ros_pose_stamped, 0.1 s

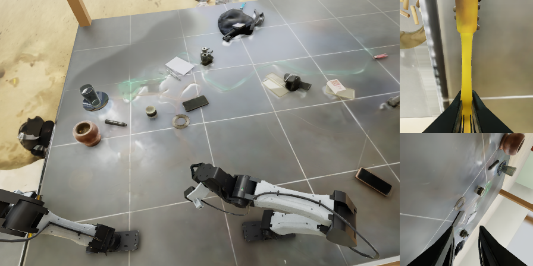R 199 -39 303, 65 50 -57, 20 62 76, 30. L 99 644 132, 1 -3 -100, 11 -99 4, 10. Camera -121 -50 1047, 54 -2 -84, -7 -100 -2
right_pose: {position: {x: 0.1986, y: -0.0386, z: 0.3032}, orientation: {x: 0.235, y: 0.855, z: 0.367, w: 0.281}}
right_gripper: {position: 0.0298}
left_pose: {position: {x: 0.0987, y: 0.6438, z: 0.1324}, orientation: {x: 0.998, y: 0.054, z: 0.005, w: 0.018}}
left_gripper: {position: 0.0101}

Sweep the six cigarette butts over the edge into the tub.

right_pose: {position: {x: 0.1986, y: -0.0386, z: 0.3032}, orientation: {x: 0.235, y: 0.855, z: 0.367, w: 0.282}}
right_gripper: {position: 0.0301}
left_pose: {position: {x: 0.1066, y: 0.6197, z: 0.1162}, orientation: {x: 0.999, y: 0.012, z: 0.030, w: 0.021}}
left_gripper: {position: 0.0000}
